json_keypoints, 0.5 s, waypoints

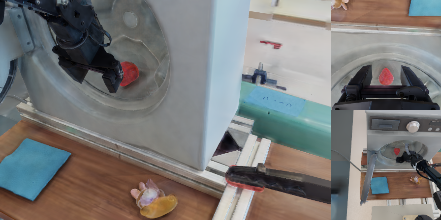R 340 67 174, 39 10 -91, -11 99 7, 47. Camera 54 -212 433, 66 38 -64, 48 -88 -3
{"arm": {"points": [292.3, 54.5, 283.3, 343.2, 33.8, 171.5, 335.8, 100.1, 175.8]}}

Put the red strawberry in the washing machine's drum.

{"arm": {"points": [275.6, 53.7, 287.5, 329.7, 32.8, 177.1, 322.0, 100.4, 181.6]}}
